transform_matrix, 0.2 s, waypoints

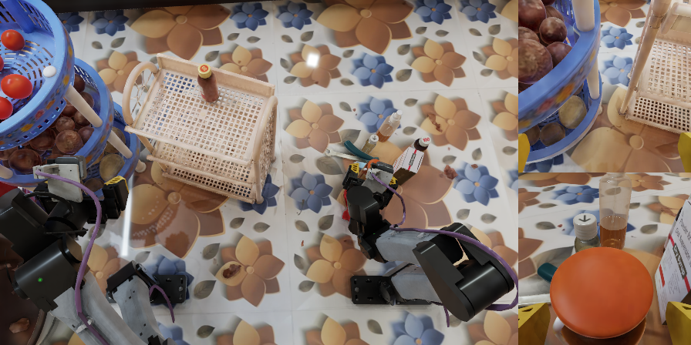R 298 -275 69, 88 -33 -34, -35 -94 2, 74. L 194 353 305, 83 -3 -56, -2 -100 2, 93. Camera -26 23 987, 33 0 -94, 0 -100 0
right matrix: 0.321 -0.346 0.882 0.298 -0.101 -0.938 -0.331 -0.275 0.942 0.017 -0.336 0.069; gripper: 0.074
left matrix: 0.559 -0.020 0.829 0.194 0.009 -0.999 -0.031 0.353 0.829 0.025 -0.558 0.305; gripper: 0.093

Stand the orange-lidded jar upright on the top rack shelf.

right matrix: 0.298 -0.343 0.891 0.301 -0.104 -0.939 -0.327 -0.274 0.949 0.004 -0.316 0.074
left matrix: 0.558 -0.020 0.829 0.194 0.009 -0.999 -0.031 0.353 0.830 0.024 -0.558 0.305
